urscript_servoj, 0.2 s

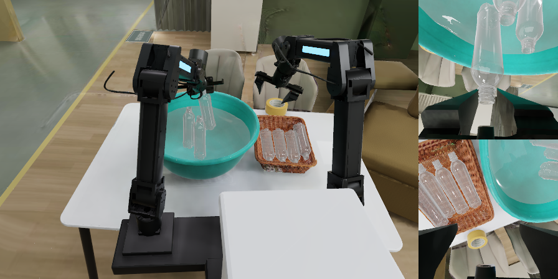R joints 11 113 98 -51 -1 36, 461 -154 308, 38 10 -92, 37 89 25, 85. L joints -17 115 83 -8 -3 -14, 533 96 299, 74 -18 -65, 10 98 -16, 25. Camera -466 128 847, 78 -5 -62, -5 -100 1
servoj([0.1964, 1.9684, 1.7026, -0.8899, -0.0163, 0.6326]) # right
rq_move(3) # right
servoj([-0.2966, 1.9997, 1.4498, -0.1389, -0.0533, -0.2463]) # left
rq_move(181) # left

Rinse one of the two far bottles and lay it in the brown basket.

servoj([0.2314, 1.8645, 1.6024, -0.7794, -0.1012, 0.8006]) # right
rq_move(0) # right
servoj([-0.2756, 1.8586, 1.2817, 0.0328, -0.0123, -0.3847]) # left
rq_move(255) # left
